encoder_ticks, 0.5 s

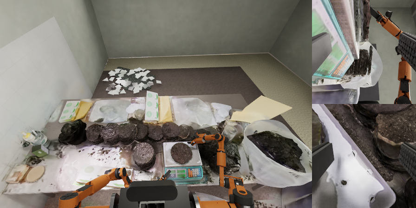R joints 130 -69 -86 -64 46 88 -61, 599 -337 226, 39 47 -79, 78 -62 1, 72. L joints -123 -104 -100 -59 45 97 121, 315 -115 213, 68 -73 0, 0 0 100, 72. Camera -60 -20 1447, 69 0 -73, -3 -100 -3
3531,1258,1074,1325,2574,3050,1349,72,648,863,913,1375,2558,3151,3427,72

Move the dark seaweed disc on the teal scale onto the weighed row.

3515,1239,1094,1337,2578,3026,1327,72,648,863,913,1375,2558,3151,3427,72
